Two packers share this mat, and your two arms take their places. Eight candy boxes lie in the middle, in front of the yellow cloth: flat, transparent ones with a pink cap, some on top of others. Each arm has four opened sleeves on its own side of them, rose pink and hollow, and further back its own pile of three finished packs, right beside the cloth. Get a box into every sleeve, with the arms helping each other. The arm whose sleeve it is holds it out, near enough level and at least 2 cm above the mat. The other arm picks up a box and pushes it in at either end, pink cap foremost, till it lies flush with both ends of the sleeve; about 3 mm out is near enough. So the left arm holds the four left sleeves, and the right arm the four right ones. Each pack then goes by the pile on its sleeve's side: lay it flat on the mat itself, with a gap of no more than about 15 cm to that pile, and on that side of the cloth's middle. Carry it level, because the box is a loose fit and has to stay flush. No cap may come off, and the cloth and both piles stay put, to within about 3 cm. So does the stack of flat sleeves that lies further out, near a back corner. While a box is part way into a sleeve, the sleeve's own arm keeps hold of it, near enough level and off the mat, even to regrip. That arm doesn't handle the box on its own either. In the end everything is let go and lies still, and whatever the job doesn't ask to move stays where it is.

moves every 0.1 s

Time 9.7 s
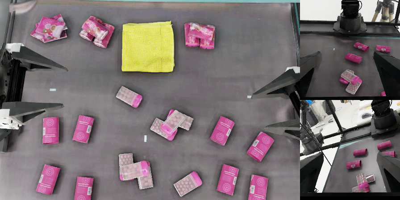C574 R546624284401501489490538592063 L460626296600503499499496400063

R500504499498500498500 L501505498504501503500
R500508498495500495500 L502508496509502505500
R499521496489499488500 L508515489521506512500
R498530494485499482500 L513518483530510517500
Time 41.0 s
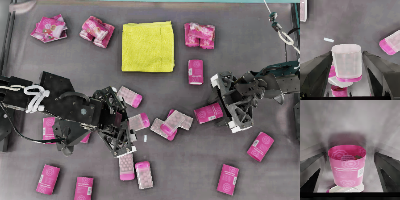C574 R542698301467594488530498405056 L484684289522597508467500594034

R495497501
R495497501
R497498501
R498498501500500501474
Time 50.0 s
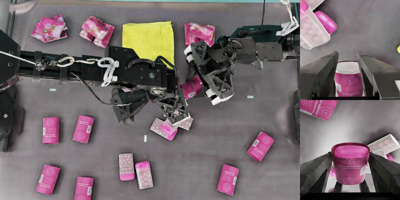C574 R526683314468593484542499409041 L513685307520598510458499591020

L500493498
L500495499
L500498499
hold
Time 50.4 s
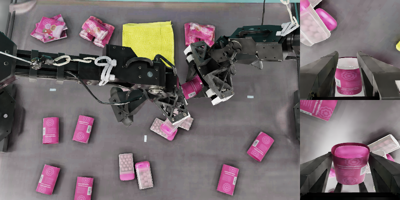C574 R526683314468593484542499409041 L513684308521597510458499591020

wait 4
R502500502500497500490 L493500496
R505500505500493500490 L487500493
R513501511500483500490 L468500487500492499504
R519500520500476500490 L454501481501485498500
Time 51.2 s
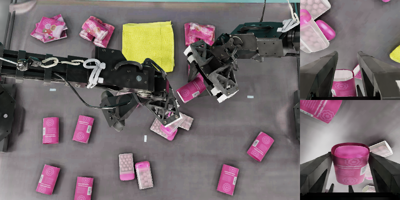C574 R529683315471593480556500417041 L505684305521597512451500587022

R525500526499468500490 L439503477502478498510
R528499529499463500490 L432504475502473498508
R530499529498460500490 L428507477503471498512
R532500529499459500490 L426507478504470499508
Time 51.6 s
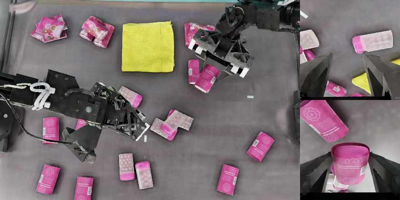C574 R539683324483593468588499453041 L482683296519596522422501563036

R530503529499461500490 L425508479504470500512
R529506527499464499490 L425508479504470501508
R521516521500474500490 L424509479505470501511
R515525515500483499490 L424509479505469502508
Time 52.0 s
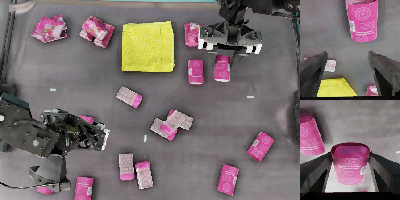C574 R548687332498593463600499492041 L456684288511594532404502526050

R507530509500492500490 L429509480505472503510
R502530505 L434509483504474503507
R500524503 L450508489504481504506
R503519500 L465507493503487504500
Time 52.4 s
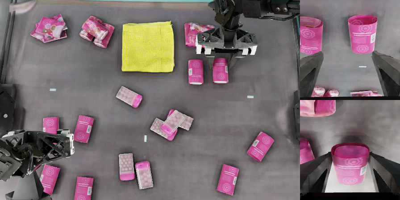C574 R548696334499593463600499497041 L437684282500593536400502497059

R503511499 L481507498503494504500
R504506499 L490506500502498503500
R504503498 L495505501502499503500
R504502499 L497505501
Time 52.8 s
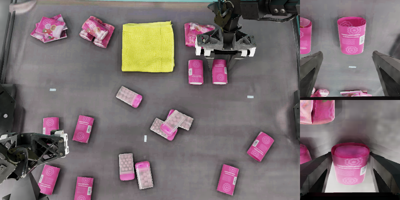C574 R548698333499593463600499497041 L434685281499593537400501493060

R504502499 L497505501
R502501500 L497505501502500503500
L498505501
L499504500
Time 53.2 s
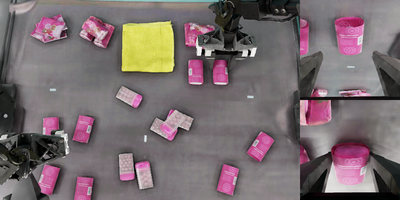C574 R548698333499593463600499496041 L433685281497592538400499493060

hold
hold
hold
hold
hold
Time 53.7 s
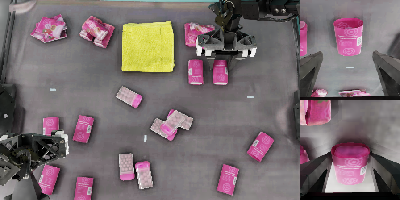C574 R548698333499593463600499496041 L433686281496592539400499493060

R501500500500500500517
R501499500500500500517
R500491501500499500512
R499483502
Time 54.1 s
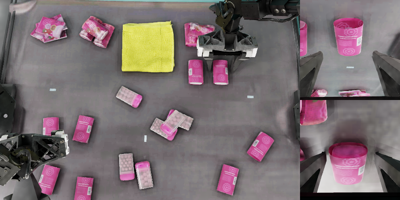C574 R549698333501592461600498497056 L433686281496592539400499493060

R493464498502504500500
R485448496503508502500
R467456476506517502500
R454471456507525502500
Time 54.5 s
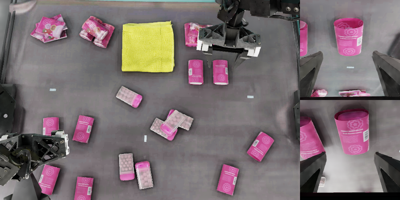C574 R544686328497593465598496480056 L433686281496592539400499493060

R445483441507529502500
R446488437507530501500
R452491443506529500500
R455490447506526500500
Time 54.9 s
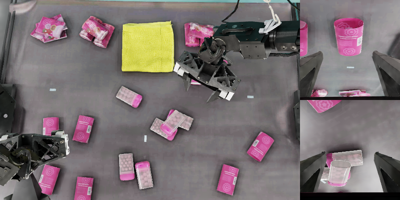C574 R528685308488596475582495444056 L433686281496592538400499493060

R465490462504519501500
R472490474503512502500
R483493489502506502500
R489495496502502502500
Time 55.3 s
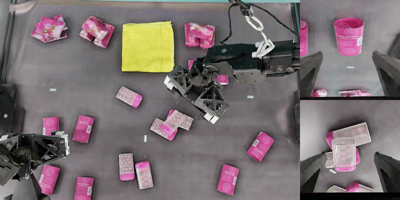C574 R522683299486597480573497432056 L433686281496592538400499493060

R492495499
R493494499
R493494498
R493494499
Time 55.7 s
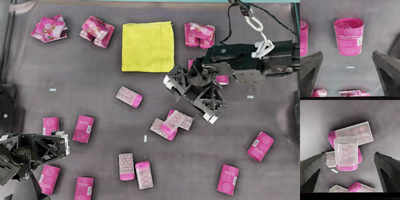C574 R521683300485597481573498432056 L433686281496592538400499493060

R495496498
R497497499
R498498499
R499498499
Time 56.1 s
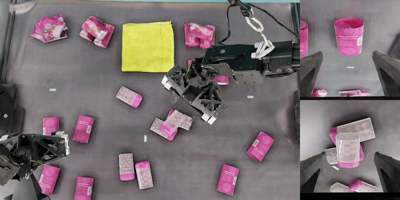C574 R520682299484597481573499432056 L433686281496592538400499493060

hold
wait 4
R498507499 L499507501
R496514498500499501500 L498515503
R494526496 L497526508
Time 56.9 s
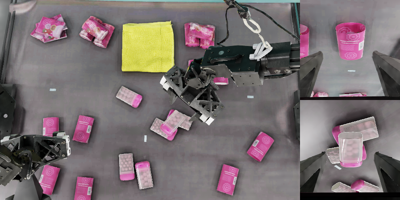C574 R518684299482597482573500432056 L434689281497593538400500493060

R494535493 L495534513
R498532493 L495529513
R501525495 L495521512
R504516497 L495511509
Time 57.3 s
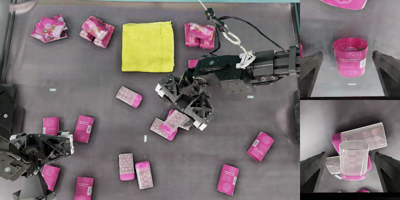C574 R516692298481597482573501432056 L433697283497593538400500494060

R504510498 L496506508
R505508499499499497490 L495504507501499501493
R505507499499499497490 L495503507501499501493
R504506499499499498494 L495503507
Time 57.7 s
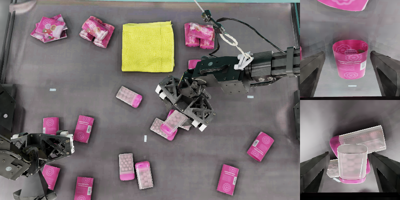C574 R516693297483597481573500432048 L433697283497593538400500494054

R503504500 L496502506
R503504501 L497502504
R503504500 L498501502
R503503499500500499477 L498501502500500500477
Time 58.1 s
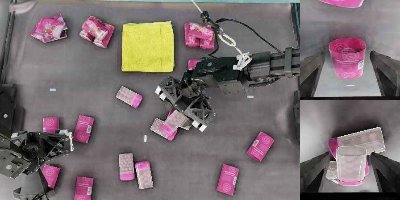C574 R516694297483597481574499432043 L432698285496592538400499493049

R502502500500500499477 L499500501500500500477
R501501500500500500486 L501499500500500500487
R501500500500500500491 L501499500500500500490
R501501500500500500491 L500500500500500500490
R500500500500500500491 L501500499500500500490
R500497501 L500492500
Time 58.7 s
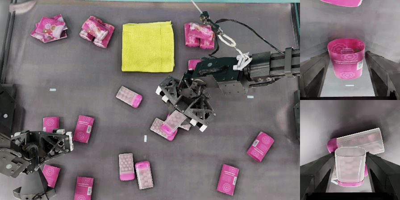C574 R516694297483597481574499432034 L432698285496592538400499493041

R501493500 L500484500
R500484500 L508466499499504499490
R500474501 L517452498498509499490
R504467505501511502490 L543461501499524499490
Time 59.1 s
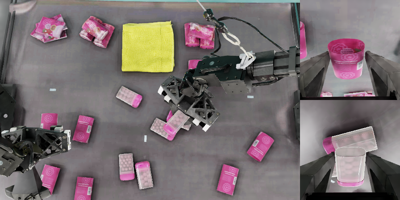C574 R518691297486597480573497431034 L435687286499592539400497502041

R507464508501520502490 L564476503499537499490
R515475511501527502490 L578489505499545498490
R519486513501530501490 L581494506500546497490
R514493512502528501490 L582497505500547497490
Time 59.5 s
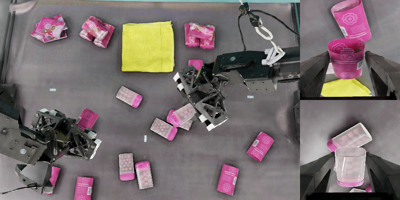C574 R524684300480597487547498412034 L459684288518593532417497555041

R507494510502525501490 L583496504499547497490
R494495502501515501490 L578496504499544497490
R483496496501506501490 L573496504499539497490
R480496494 L555496501498528497490
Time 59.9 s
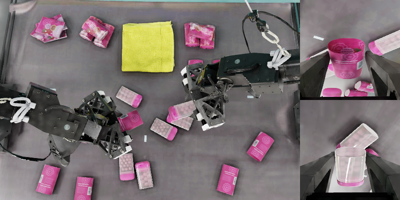C574 R523684301479597492530499405034 L484685291531593518457497590041

R482496495 L540495500498518497490
R488496498 L523495498498509498490
R491496499 L512495497499504498490
R493496499 L508494498
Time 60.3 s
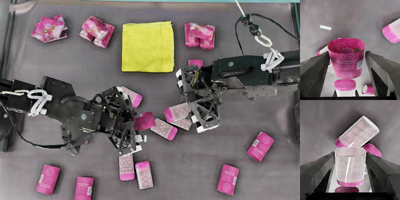C574 R521684300479597492530499405034 L490685291533593513468499595041

R493495500 L506495498
R494496500 L506494497
R495496500 L505495498
R496497499 L504495498
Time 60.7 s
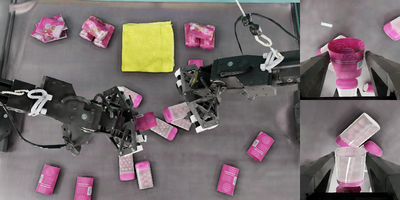C574 R520683300478597492530499405034 L491684291534593512468499595041

R497498500 L503496499
L502497499
hold
L501498499
hold
R496500499
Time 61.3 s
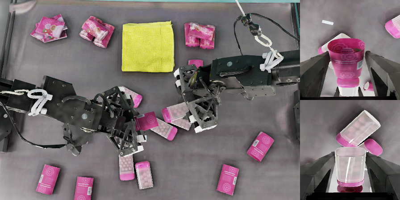C574 R519683300478597492530499405034 L491684291535593512469499595041

R492501497
R488501496
R487501496
R488499496
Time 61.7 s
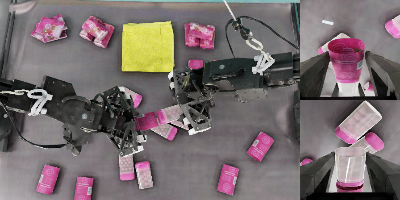C574 R516683298478597492530499405034 L491684290535593512469499595041

R489498497
R487499496
R484500496
R481500495
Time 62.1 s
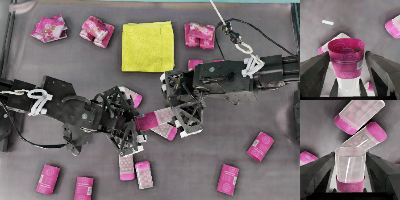C574 R511683297478597492530499405034 L491684290535593512469499595041

R481500494
R483499495
R485499496
R491499497500500501515
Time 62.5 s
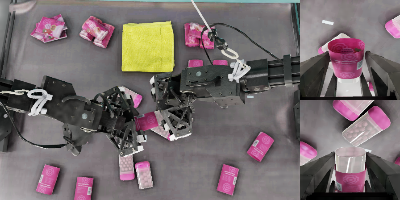C574 R505684295478597492530499405035 L491684290535593512469499595041

R495498499500501501515
R505499504500501501511
R512499508
R521499510
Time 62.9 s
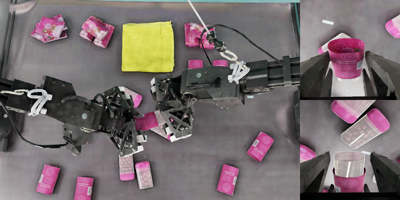C574 R507685295478597492530499405047 L491684290535593512469499595041

R526497513
R520496510500501501487
R513496507500501501487
R503497501500500500477
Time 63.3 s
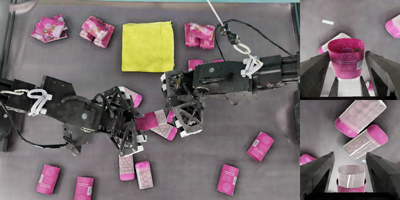C574 R512684298478597492530499404033 L491684290535593512469499595041

R496497496500500500484
R490497495500500501491
R486498494
R483498494
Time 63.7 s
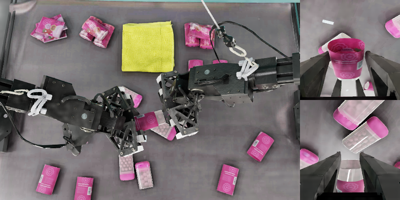C574 R508684296477597492529499404021 L491684290535593512469499595041

R483498495
R486498496
R488499497
R492499498
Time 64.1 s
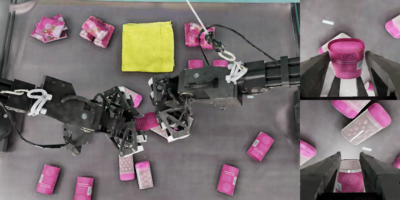C574 R504684295478597492530499404021 L491684290535593512468500595041

R493498499
R499497500
R507497502
R506495501
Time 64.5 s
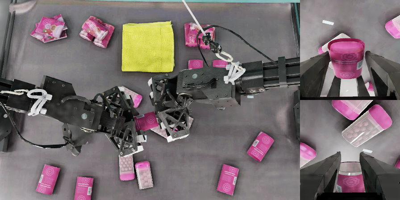C574 R504685295479597493529499404021 L491684290535593512469500595041

R505495502
R503495502
R502495502
R502495501
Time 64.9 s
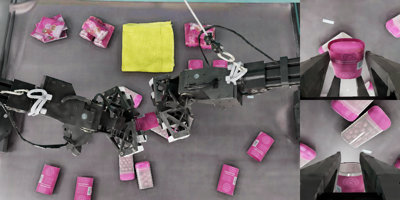C574 R505685295478597493530499404021 L492684290535593512469500595041

R503494501
R502496501
R501498501
hold
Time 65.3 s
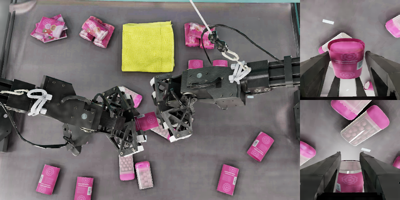C574 R505684295477597492530500405021 L492684290535593512469500595041

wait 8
R503500501 L495500506500494500490
R505500502 L491500513500488500490
R512500504 L477501529500474500490
R518500505 L465504545500463501490
